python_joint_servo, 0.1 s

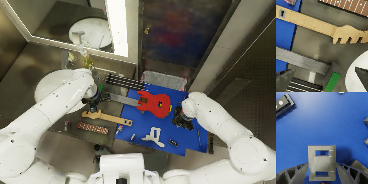R joints -108 50 90 -117 37 -4 52, 330 -306 84, 0 1 -100, 90 44 0, 34. L joints -70 -68 65 -103 -21 -46 -46, 425 153 202, 17 -2 -99, -7 100 -3, 85. Camera 40 -39 1083, 44 -2 -90, -2 -100 1
right.servo_j([-1.890, 0.871, 1.563, -2.036, 0.640, -0.077, 0.916])
right.gripper.move(0.034)
left.servo_j([-1.216, -1.194, 1.140, -1.792, -0.372, -0.796, -0.801])
left.gripper.move(0.085)

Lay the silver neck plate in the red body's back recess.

right.servo_j([-1.954, 0.923, 1.727, -1.966, 0.795, 0.069, 0.998])
right.gripper.move(0.000)
left.gripper.move(0.086)
